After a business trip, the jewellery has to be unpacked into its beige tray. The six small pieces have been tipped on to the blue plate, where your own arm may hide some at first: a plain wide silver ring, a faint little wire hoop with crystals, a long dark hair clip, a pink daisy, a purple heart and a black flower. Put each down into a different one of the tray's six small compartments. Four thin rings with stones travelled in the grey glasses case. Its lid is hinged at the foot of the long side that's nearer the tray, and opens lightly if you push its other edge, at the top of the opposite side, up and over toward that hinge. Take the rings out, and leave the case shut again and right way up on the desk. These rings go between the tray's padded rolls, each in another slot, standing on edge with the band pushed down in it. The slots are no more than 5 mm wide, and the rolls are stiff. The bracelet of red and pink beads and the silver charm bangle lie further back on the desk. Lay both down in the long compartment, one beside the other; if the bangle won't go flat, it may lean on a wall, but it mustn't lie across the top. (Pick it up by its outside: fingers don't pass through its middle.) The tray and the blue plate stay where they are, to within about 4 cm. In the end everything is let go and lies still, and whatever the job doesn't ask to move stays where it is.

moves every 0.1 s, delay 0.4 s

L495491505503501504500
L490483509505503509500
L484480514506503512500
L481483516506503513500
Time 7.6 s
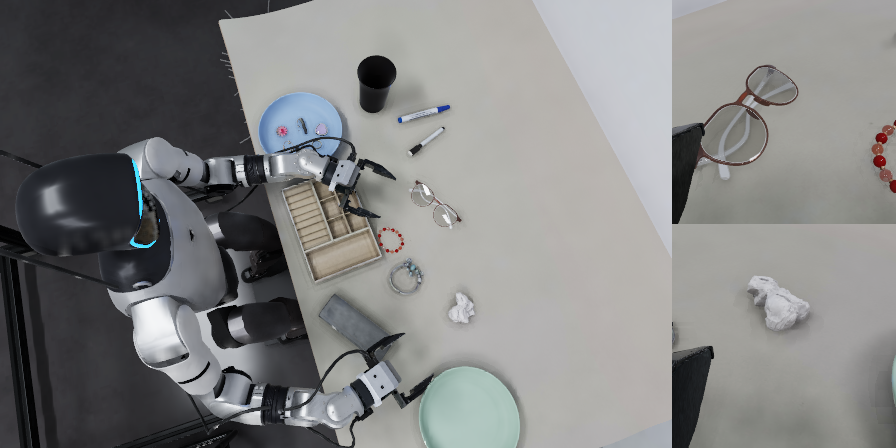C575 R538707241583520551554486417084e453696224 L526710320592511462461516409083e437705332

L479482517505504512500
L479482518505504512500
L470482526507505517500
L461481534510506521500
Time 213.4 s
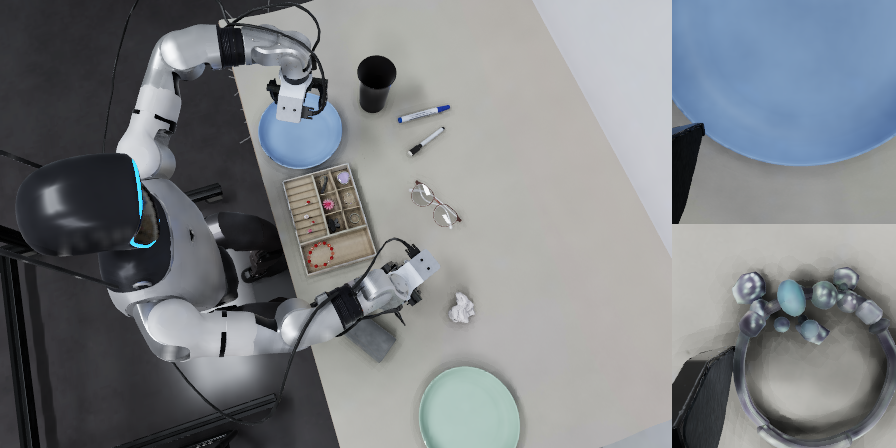C575 R537727279533591526561501421065e484672254 L480703368499600500401499516083e435651362

R466478520485458501490
R463483522486457502490
R462489522489456503490
R462492523491455504490
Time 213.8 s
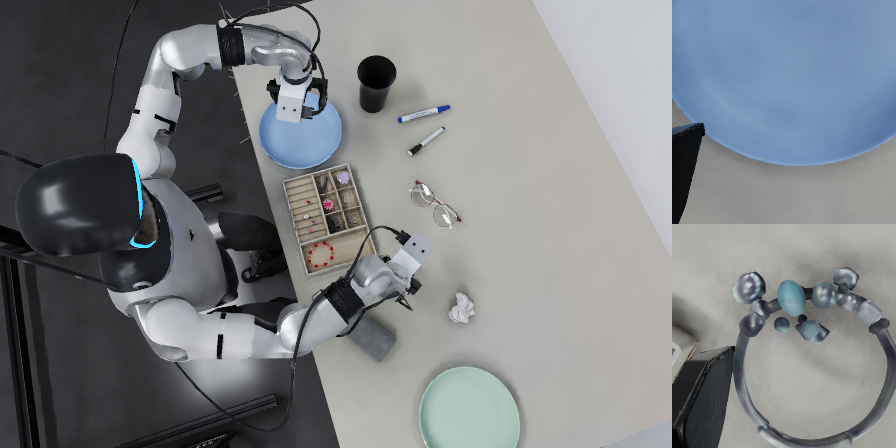C575 R531717283524594525580496440065e485666252 L480703368499600500401499516083e435651362

R469497520494461504490
R476500517497468503490
R486500514500478501490
R494497510501486499490
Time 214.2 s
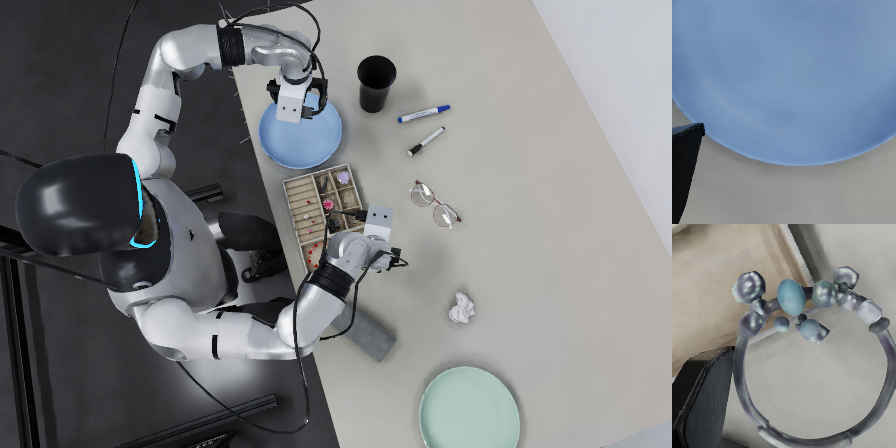C575 R515713291504599517600497496065e485660253 L480703368499600500401499516083e435651362

R500495508502492498490
R503493507502496498490
R505492506503498498490
R505492506503499497490
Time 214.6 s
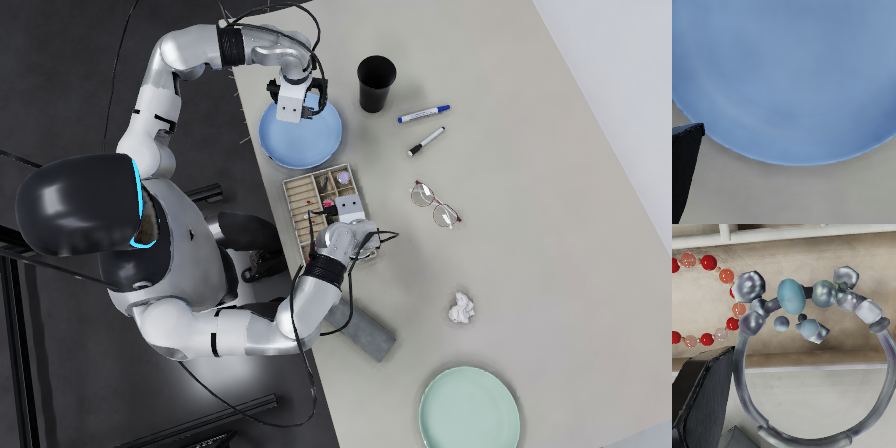C575 R507716295494599512597503524065e485659255 L480703368499600500401499516083e435651362

R506492505503499497490
R506492505503500497490
R505493504502500498490
R504494503
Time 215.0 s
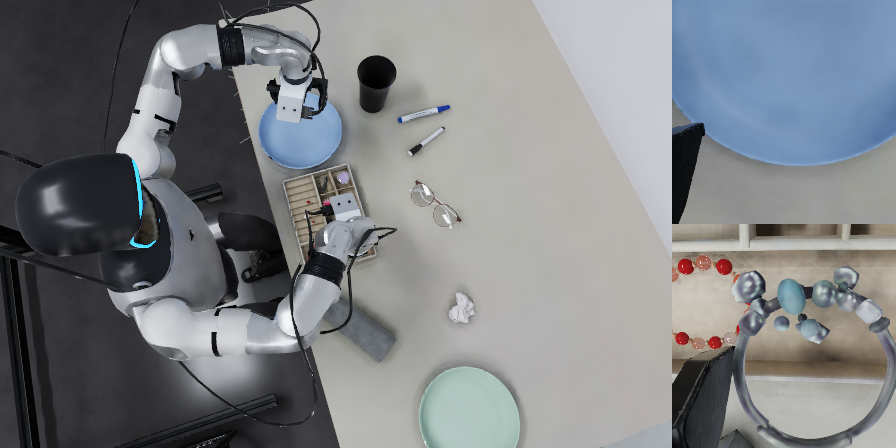C575 R506716295493599511596504529065e485659255 L480703368499600500401499516083e435651362

R503497502
R501499501
hold
hold
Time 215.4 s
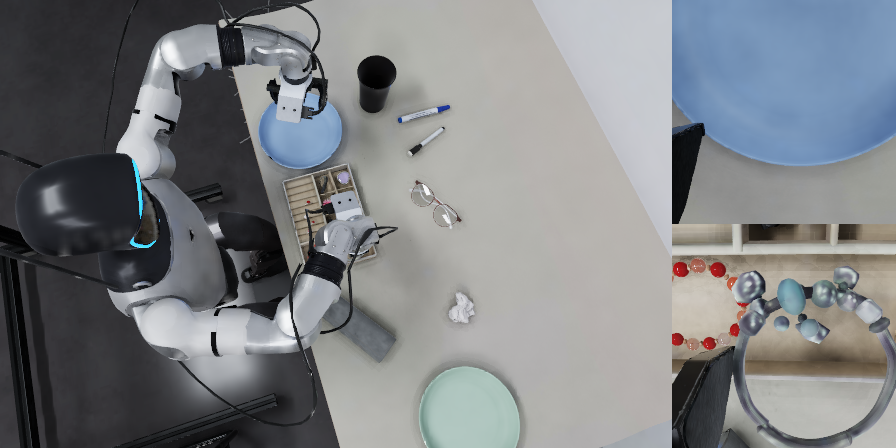C575 R507715296495599513596502529065e485659255 L480703368499600500401499516083e435651362

hold
R500506500
R501511500
R501514500
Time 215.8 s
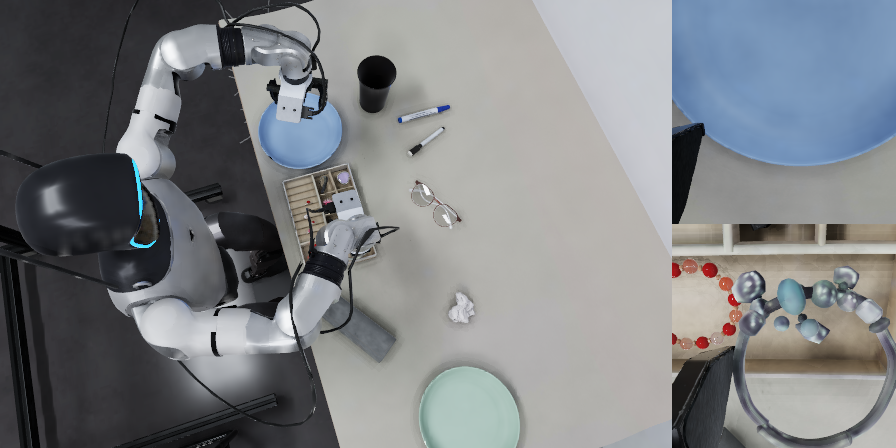C575 R508714296495599513596501529065e485659255 L480703368499600500401499516083e435651362

R501514499
R500514498
R500515497
R499514497
R499513498
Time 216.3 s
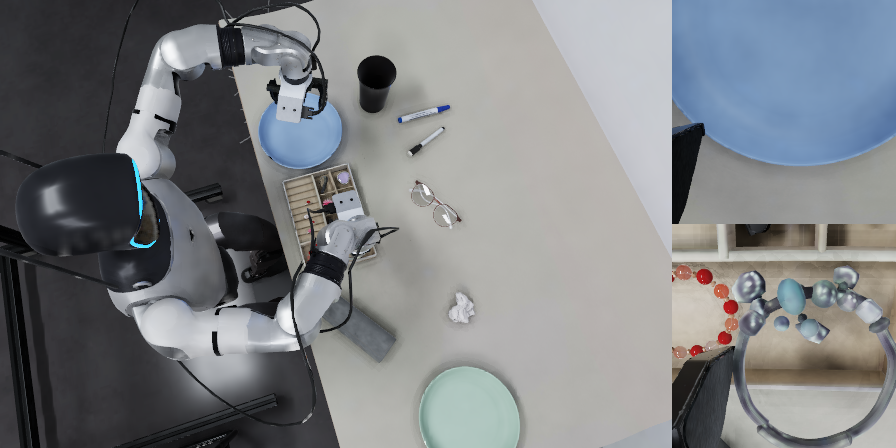C575 R508717297495599514596501529065e485661256 L480703368499600500401499516083e435651362

R499511498
R500509498
R499507498
R499506498
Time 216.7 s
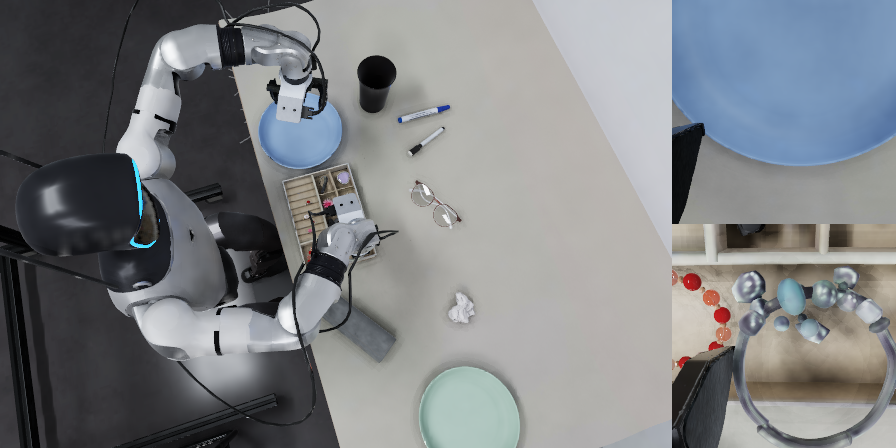C575 R508721297495599514596500529065e485663256 L480703368499600500401499516083e435651362

R499505497499500500514
R498505497499500500506
R498505497
R499504497
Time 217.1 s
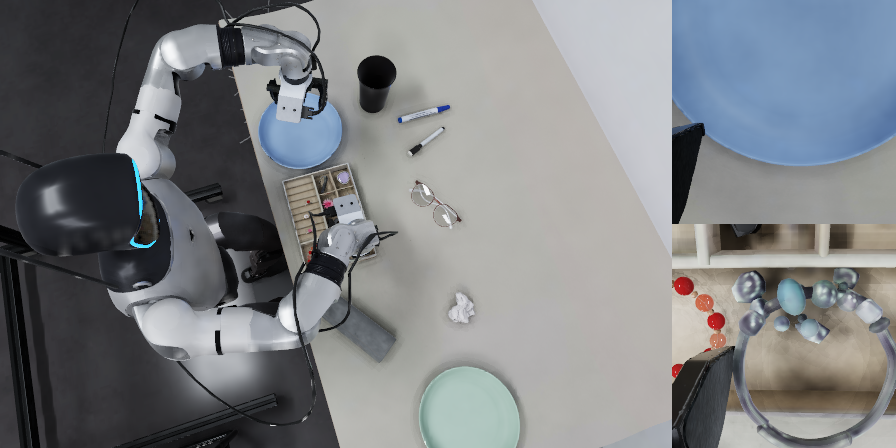C575 R508722297495599514596500529065e485664257 L480703368499600500401499516083e435651362

R500503497
R500502498
hold
hold
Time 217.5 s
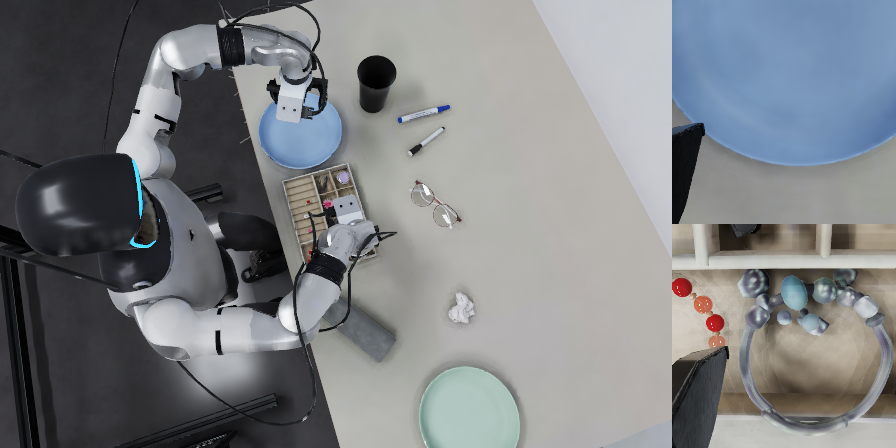C575 R508723297496599514596500529071e485664256 L480703368499600500401499516083e435651362

hold
hold
hold
R500487500
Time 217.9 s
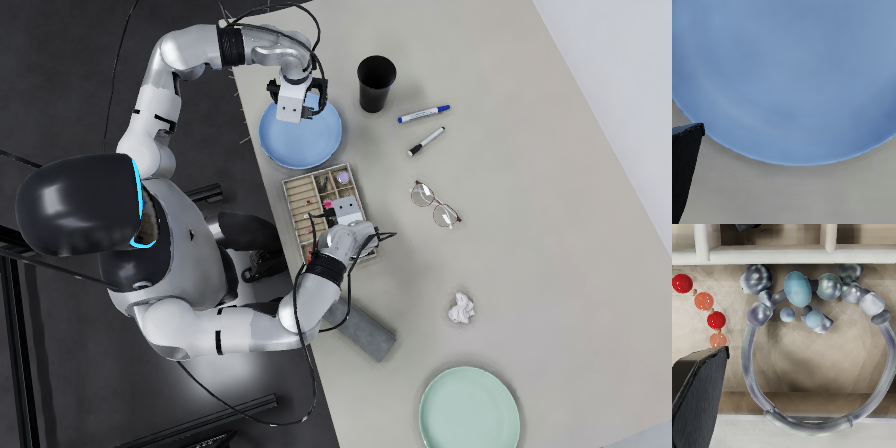C575 R508723297496599513596500529071e485663256 L480703368499600500401499516083e435651362

R500474500
R502463493
R503461487
R509462471501499502513
R513464460501498502513
R518473451501498501507
R520481448
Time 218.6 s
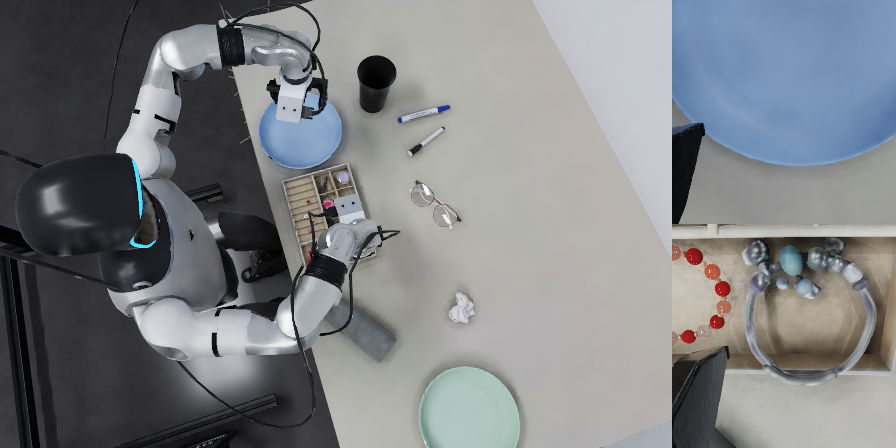C575 R510713293497599512596499527071e485658252 L480703368499600500401499516083e435651362

R519491454
R516499460
R510504475
R507504485
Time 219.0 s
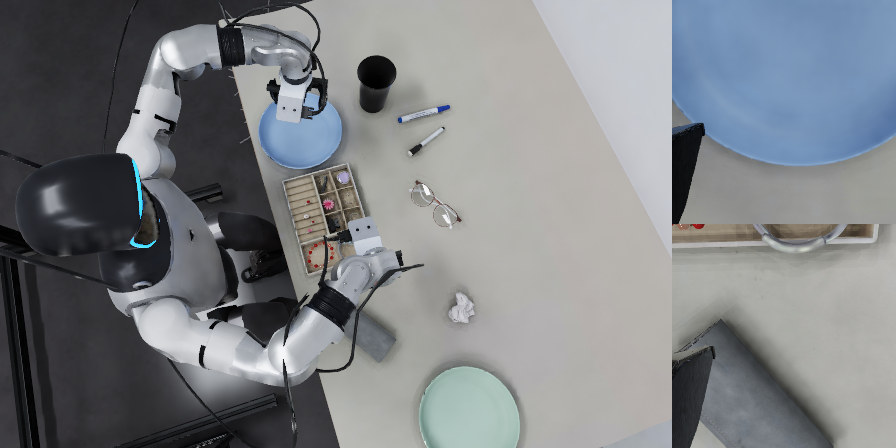C575 R516703276496599513596501527082e484653242 L480703368499600500401499516083e435651362

R503503494
R502501497
hold
hold
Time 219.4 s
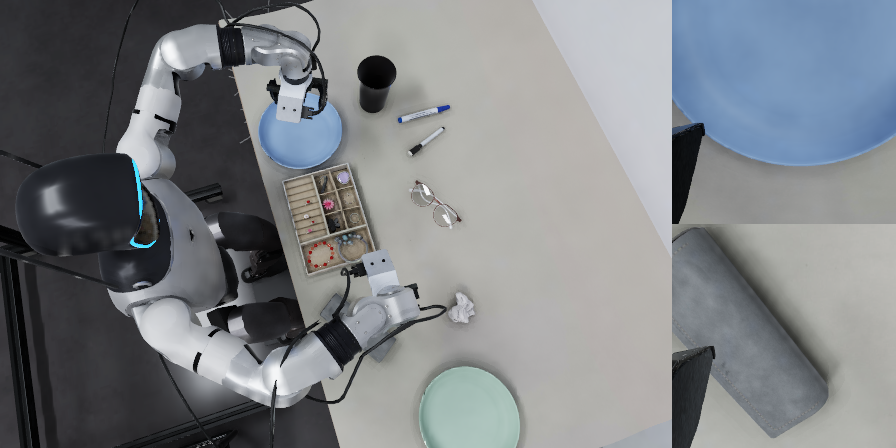C575 R520703265495599513596501529082e482653237 L480703368499600500401499516083e435651362

hold
hold
hold
hold
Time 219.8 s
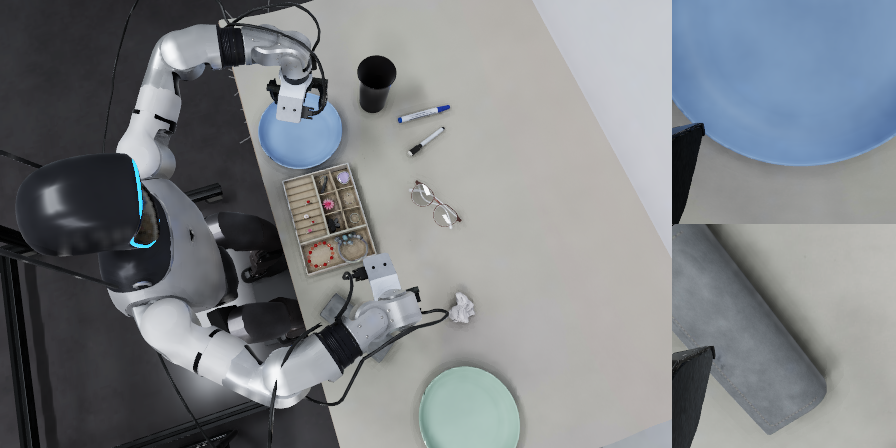C575 R521704264495599513596501529082e482653236 L480703368499600500401499516083e435651362

hold
hold
hold
hold
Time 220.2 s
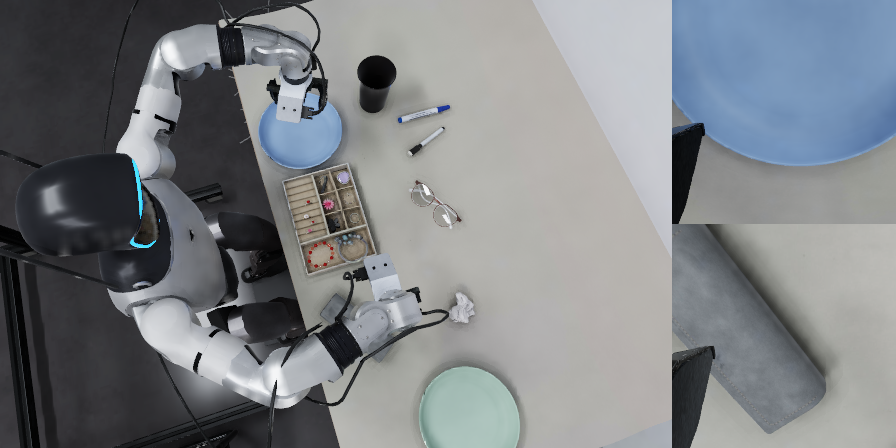C575 R521704264496599513596500529082e482653236 L480703368499600500401499516083e435651362

hold
hold
hold
hold
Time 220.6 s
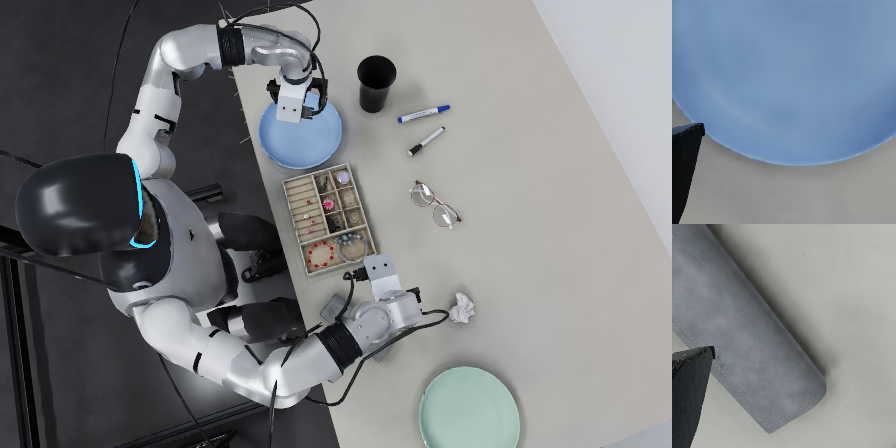C575 R521704264496599513596501529082e482653236 L480703368499600500401499516083e435651362

hold
hold
hold
hold
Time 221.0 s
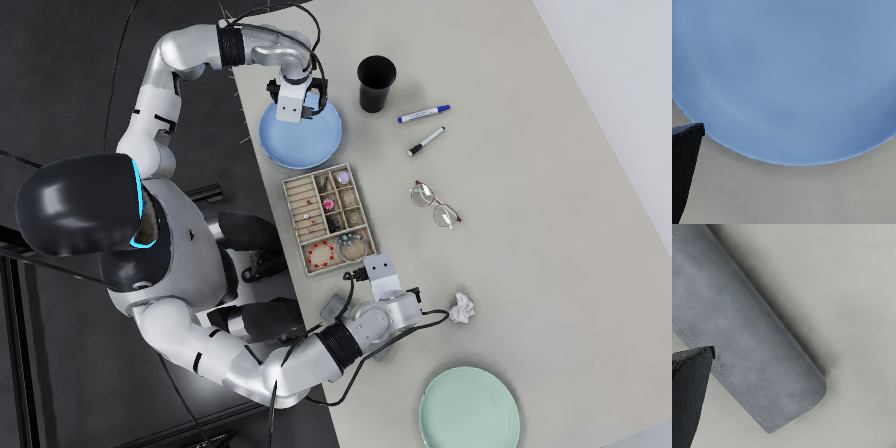C575 R521704264496599513596501529082e482653236 L480703368499600500401499516083e435651362

done
